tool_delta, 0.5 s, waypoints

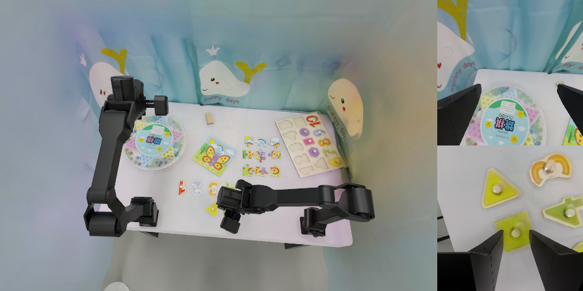R 54 907 196, -31 94 12, 38 0 93, 29. L -251 654 512, 1 62 78, 100 1 -2, 86. Camera 953, 1 89 46, 100 -1 0

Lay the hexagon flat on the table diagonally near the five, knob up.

R487675495480500554499 L500500500500500500500
